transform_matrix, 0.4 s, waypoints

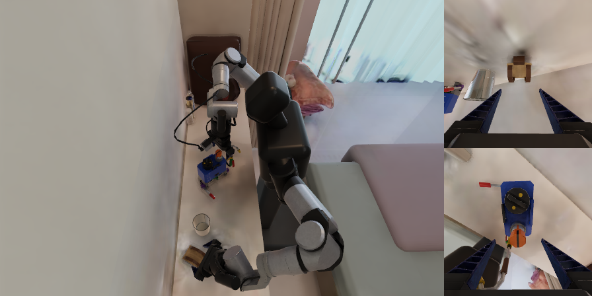R 248 -31 189, 7 6 -100, 63 -78 0, 103. L 327 430 85, 52 -27 -81, 45 89 0, 88. Camera 231 654 1118, 1 -61 -79, -100 -1 0
right matrix: 0.775 0.629 0.067 0.248 0.626 -0.778 0.059 -0.031 0.090 -0.004 -0.996 0.189; gripper: 0.103
left matrix: -0.726 0.450 0.521 0.327 0.362 0.893 -0.266 0.430 -0.585 -0.005 -0.811 0.085; gripper: 0.088

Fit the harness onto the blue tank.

right matrix: 0.782 0.620 0.067 0.248 0.617 -0.785 0.058 -0.030 0.089 -0.004 -0.996 0.180
left matrix: -0.724 0.454 0.520 0.332 0.365 0.891 -0.270 0.427 -0.586 -0.005 -0.810 0.077; gripper: 0.072
